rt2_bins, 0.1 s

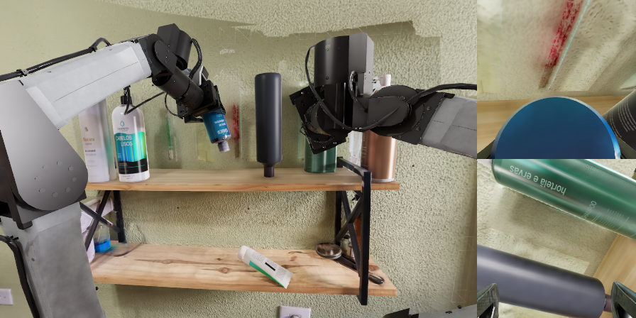R 252 -164 450, 99 -16 -1, -7 -38 -92, 80. L 372 68 471, 82 -41 -39, -30 -90 31, 57. Camera -234 5 444, 99 -1 -16, -1 -100 -2

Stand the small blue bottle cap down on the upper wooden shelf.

0 128 119 128 119 134 124 49 132 125 124 138 126 128 147
